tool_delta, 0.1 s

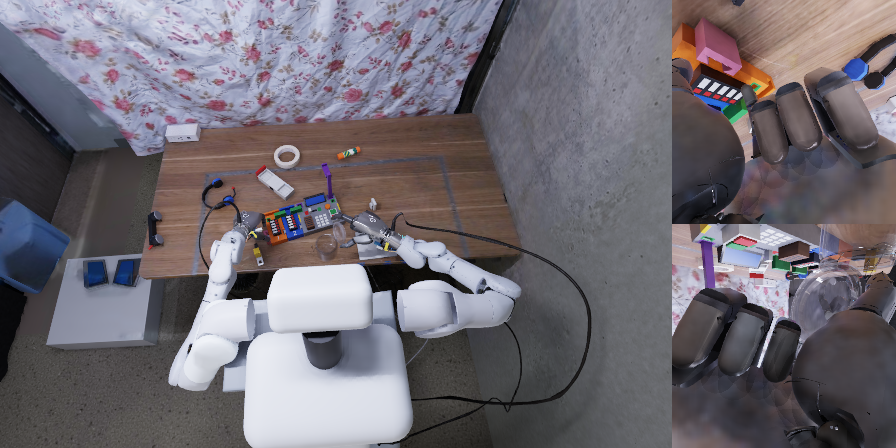R -2 1181 598, -80 59 10, 26 49 -83, 91, tips -57 -104 237, -61 -211 242, -20 -140 138, -1 -142 133, 16 -149 128. L -290 1234 623, 2 100 -2, -35 2 94, 51, tips -90 132 214, -90 196 219, -43 152 124, -25 150 119, -8 162 112. Camera 1305, -1 88 47, 100 1 0

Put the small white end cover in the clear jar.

R500500500500500500503t500499500i500501500r500500500 L500500500500500500502t500500500i500500500l500500500
